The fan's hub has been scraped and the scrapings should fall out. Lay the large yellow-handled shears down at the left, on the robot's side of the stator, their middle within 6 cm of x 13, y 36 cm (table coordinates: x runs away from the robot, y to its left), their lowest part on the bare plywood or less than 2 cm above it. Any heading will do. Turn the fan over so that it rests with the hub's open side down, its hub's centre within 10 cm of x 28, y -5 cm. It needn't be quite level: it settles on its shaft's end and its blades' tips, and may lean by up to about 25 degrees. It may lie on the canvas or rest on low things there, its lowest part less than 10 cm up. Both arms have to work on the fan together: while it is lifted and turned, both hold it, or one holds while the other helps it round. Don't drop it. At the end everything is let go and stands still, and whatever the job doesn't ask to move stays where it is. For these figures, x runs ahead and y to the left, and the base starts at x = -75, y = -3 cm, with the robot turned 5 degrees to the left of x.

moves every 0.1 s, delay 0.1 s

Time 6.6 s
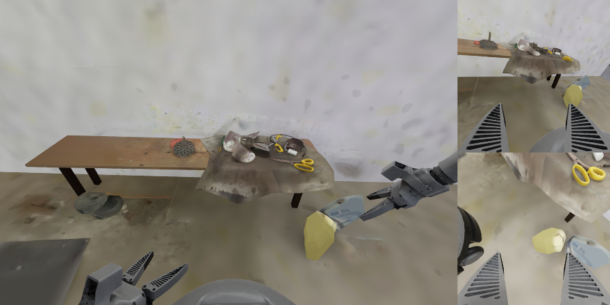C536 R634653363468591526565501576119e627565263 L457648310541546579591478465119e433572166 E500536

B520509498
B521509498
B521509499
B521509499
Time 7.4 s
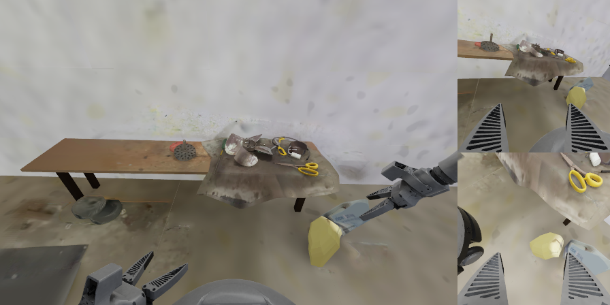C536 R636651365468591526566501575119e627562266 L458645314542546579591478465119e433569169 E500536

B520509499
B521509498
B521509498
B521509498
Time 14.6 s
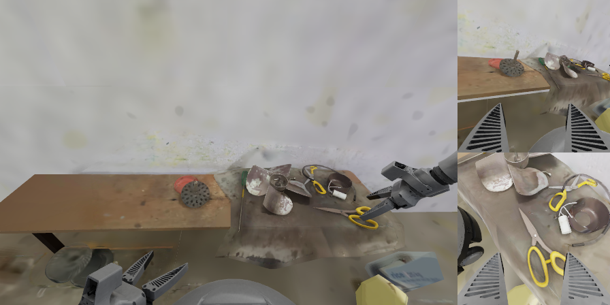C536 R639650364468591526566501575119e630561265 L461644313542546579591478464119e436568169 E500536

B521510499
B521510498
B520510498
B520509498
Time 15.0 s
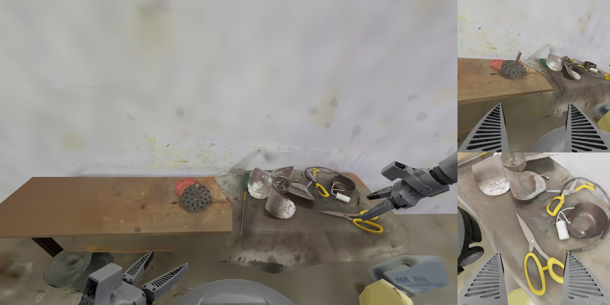C535 R637649367468591527566501575119e628560268 L459644317542546578591478464119e433567173 E500536

B520509499
B521509499
B521509498
B516508499
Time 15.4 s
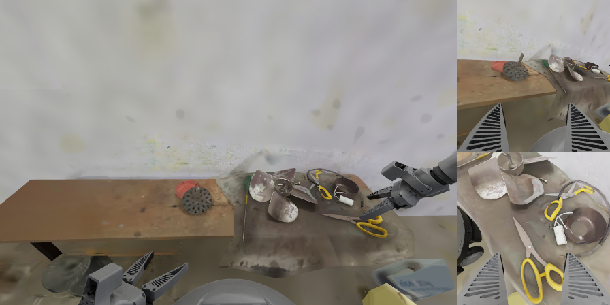C536 R636652364468591527567501574119e626563265 L457646317543546578590478462119e429570173 E500536

B512506499
B507504499
hold
hold
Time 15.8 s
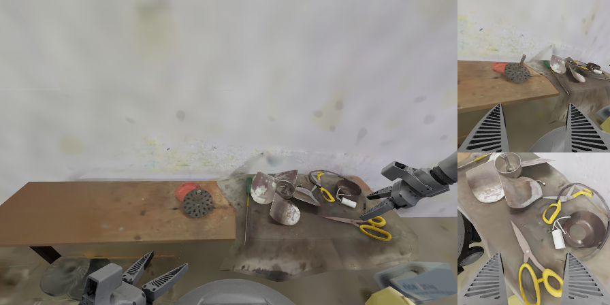C535 R636652369468591526566501575119e627563270 L458646318542546579591478465119e433570174 E500536

hold
hold
R500500500500500500460 L500500500500500500460
R500500500500500500460 L500500500500500500460
R500500500500500500460 L500500500500500500460
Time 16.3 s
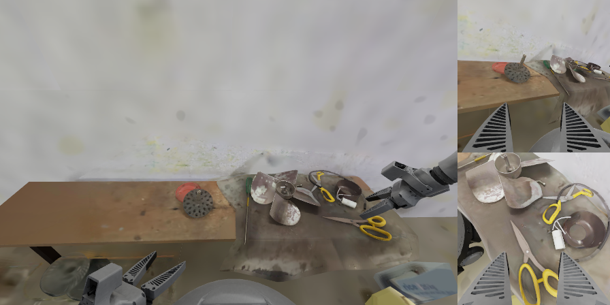C535 R636652369468591526566501575087e627563270 L458646318542546579591478465087e433570174 E500536

R500500500500500500478 L500500500500500500460
R500500500500500500487 L500500500500500500460
L500500500500500500485
hold
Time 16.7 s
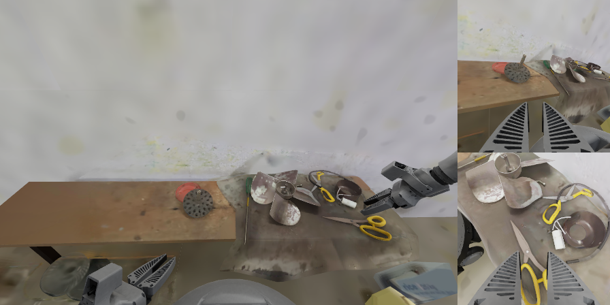C535 R636652369468591526566501575051e627563270 L458646318542546579591478465026e433570174 E500536

hold
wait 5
R500502500500498499500e500500500
R501507499499493495500e499500503
R502511498499486490500e498499507
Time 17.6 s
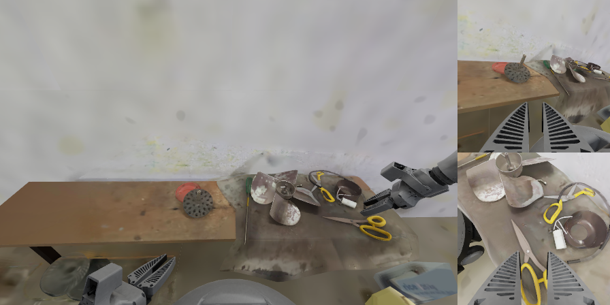C535 R636653369469592525564501577052e627563271 L458646318542546579591478465025e433570174 E500536

R500512500498480487500e497497511
R501512499497476486500e497495514
R503505504498474485500e497493516
R508502504497475485500e497492515
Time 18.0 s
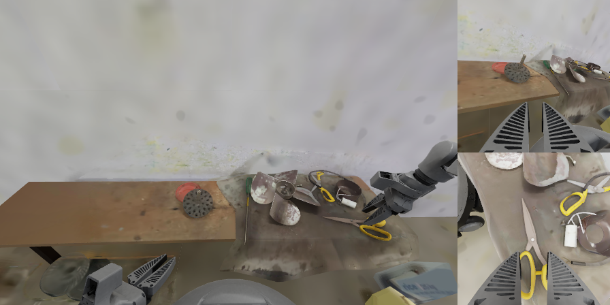C535 R639661365485598510535495594052e626561275 L458646318542546579591478465025e433570174 E500536

R508500502496477487500e497492514
R508495505498481489500e498492511
R506494505499488493500e499494506
R501496504500495498500e499497503
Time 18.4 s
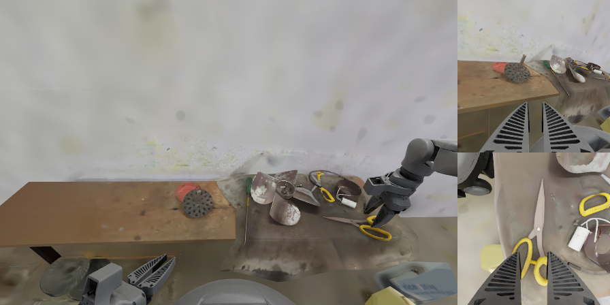C535 R642662364499600503509497600052e625559279 L458646318542546579591478465025e433570174 E500536

R499498503
hold
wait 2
R500511501e497505503
R500532501e491513507
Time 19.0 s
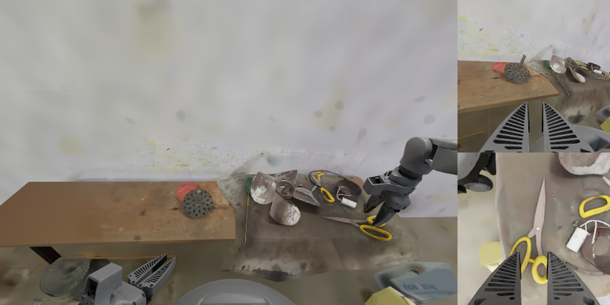C535 R642661365499600503508497600052e625559279 L458646318542546579591478465025e433570174 E500536

R499539498e489516507
R498523497e493510504
R499508498
R501503499
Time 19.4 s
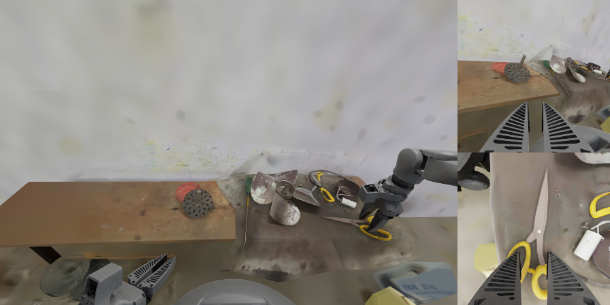C535 R642671365499600503508497600052e622563281 L458646318542546579591478465025e433570174 E500536

R501502500
hold
hold
hold
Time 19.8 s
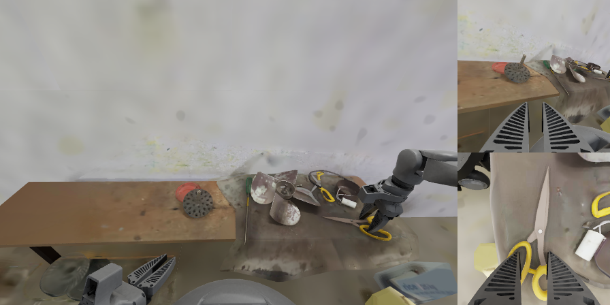C535 R642672365499600503508497600052e622563281 L458646318542546579591478465025e433570174 E500536

hold
R500500500500500500460
R500500500500500500460
R500500499500500500465
R500500499500500500465
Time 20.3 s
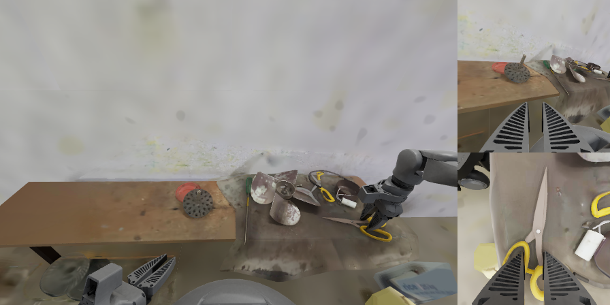C535 R642672365499600503508497600036e622563281 L458646318542546579591478465025e433570174 E500536

R500500500500500500465
R500494500
R500488500
R501487500
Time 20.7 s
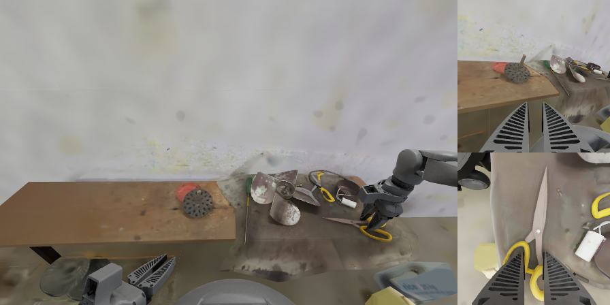C535 R642671364499600503507497600036e623562281 L458646318542546579591478465025e433570174 E500536

R501485502
R500483502
R500481503
R500481503
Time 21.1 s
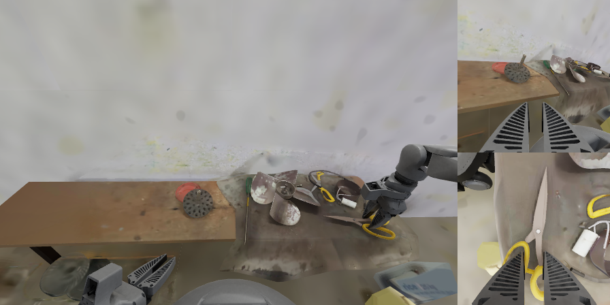C535 R642666364499600503507497600036e624560280 L458646318542546579591478465025e433570174 E500536

R500481502
R500481502e505486499
R500482502e505486500
R501484508
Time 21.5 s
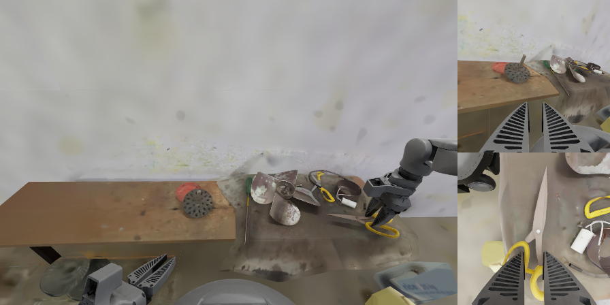C535 R642661363499600502507498600036e626557279 L458646318542546579591478465025e433570174 E500536

R499492506
R499498500
hold
hold
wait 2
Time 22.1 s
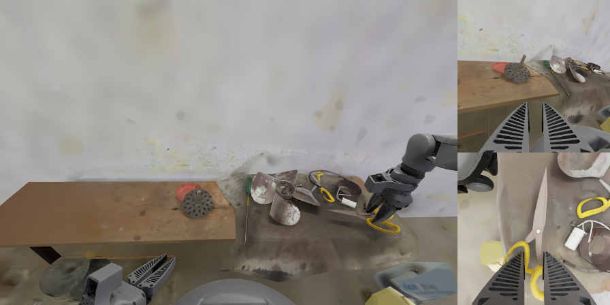C535 R642658365499600503507497600036e626555279 L458646318542546579591478465025e433570174 E500536

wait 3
R482499505500497502490e499499502
R434494512501489509490e499496505
R378485515503479517490e499491508
R344473504503472522490e499487509
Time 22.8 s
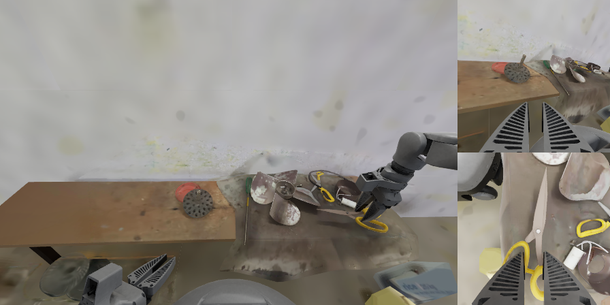C535 R625657366490599502498497600036e626554280 L458646318542546579591478465025e433570174 E500536

R342463486502471523490e499485511
R367461474501475520490e499486510
R416470478501483513490e499491507
R464484493501492505490e499496504
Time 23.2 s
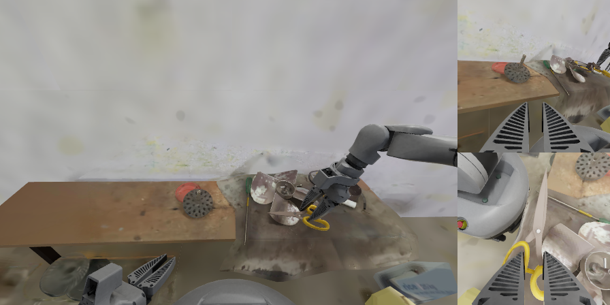C535 R569646357462592493465492594036e626550282 L458646318542546579591478465025e433570174 E500536

R490496500
R497499501
hold
hold
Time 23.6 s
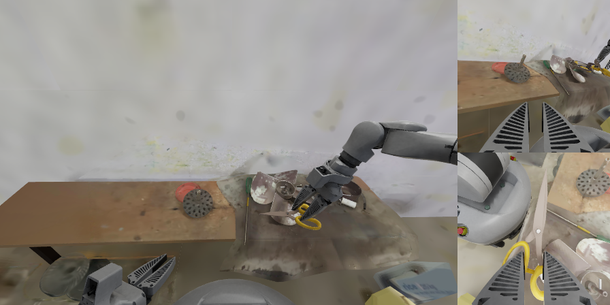C535 R563644356460591492462491592036e626549284 L458646318542546579591478465025e433570174 E500536

R495500502500500501490e499500502
R484500507500501502490e496501508
R469501513499503503490e490502516
R453502518498504505490e484503525
R441503520498505505490e478503531
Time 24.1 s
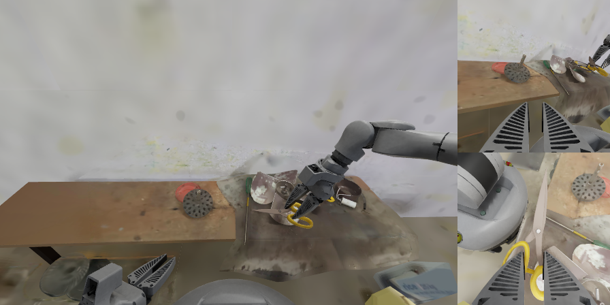C535 R554644359457590492464492593036e623549288 L458646318542546579591478465025e433570174 E500536

R432504521497506504490e472502536
R425505519496506503490e464501541
R422508517496506501490e458499542
R422510512496506498490e451497542
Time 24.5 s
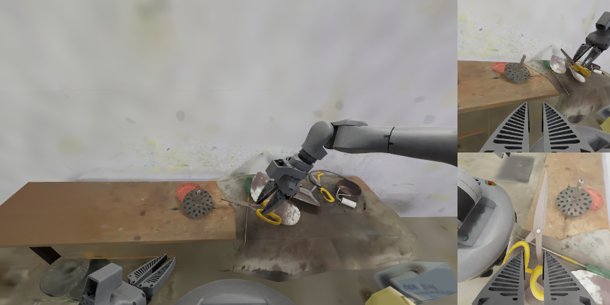C535 R527647365451587490474496596036e611550302 L458646318542546579591478465025e433570174 E500536

R425513506496506495490e446495539
R430516501497505493490e441493535
R438518496498505490490e438491530
R447517492500504488490e436489524
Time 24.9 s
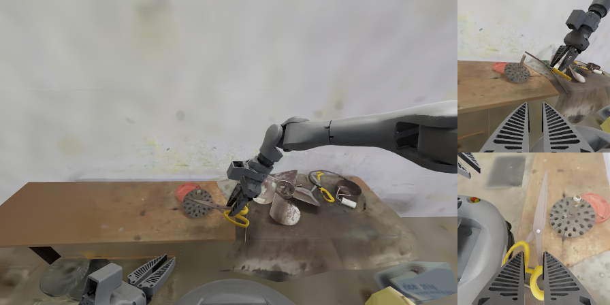C535 R500653366457589489483504599036e590548316 L458646318542546579591478465025e433570174 E500536

R456517489502503486490e436488517
R466515488504502485490e437488511
R475512487505501484490e440489505
R483509488506501485490e445490500
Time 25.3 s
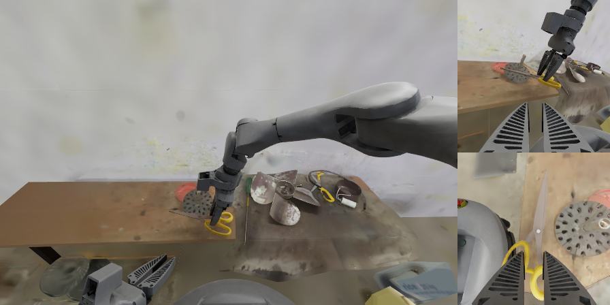C535 R485660360474596492490505599036e567544322 L458646318542546579591478465025e433570174 E500536

R488506489506501486490e450491497
R494504492506500487490e457492495
R496501495506499490490e465494494
R497499497505499493490e476495495
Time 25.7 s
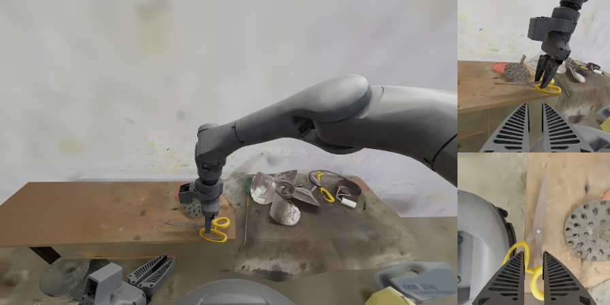C535 R481663355493600499492500600036e549541321 L458646318542546579591478465025e433570174 E500536

R499499500504500495490e485497496
R499499502502500498490e493499498
R500499503
R501500503
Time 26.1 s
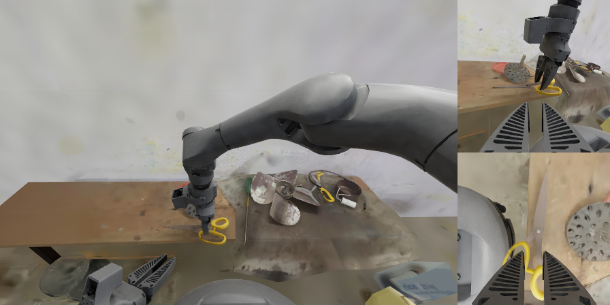C535 R481663354499600502491497600036e543540320 L458646318542546579591478465025e433570174 E500536

R500500503
R500500503
hold
hold
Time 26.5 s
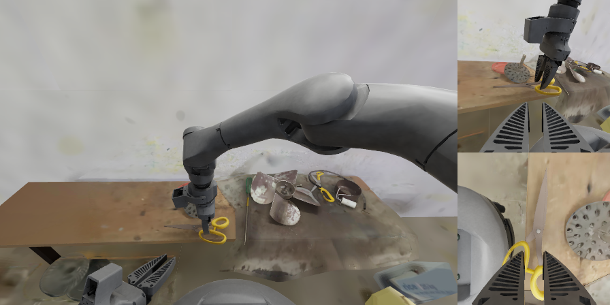C535 R481663355498600503491497600036e542541319 L458646318542546579591478465025e433570174 E500536

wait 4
R499506502e497506498
R497520508e491518494
R494530509e485528489
R493526505e486525489
R494513498e493513494
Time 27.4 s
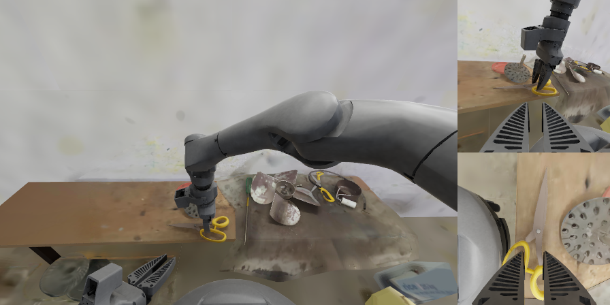C535 R481670360499600504492496600036e540546318 L458646318542546579591478465025e433570174 E500536

R497505496
R498502497
R498501497
R497500497
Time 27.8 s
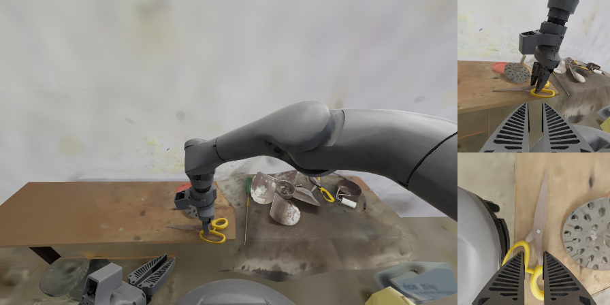C535 R480672360499600503491497600036e539548317 L458646318542546579591478465025e433570174 E500536

R497500497
R498501497
hold
hold
hold
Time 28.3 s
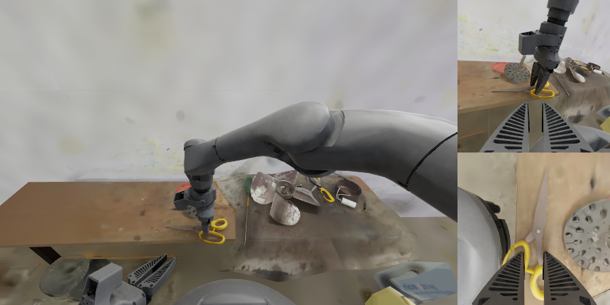C535 R480672359498600503491497600036e538549316 L458646318542546579591478465025e433570174 E500536

R500500500500500500514
R500500500500500500513
R500500500500500500512
hold
hold
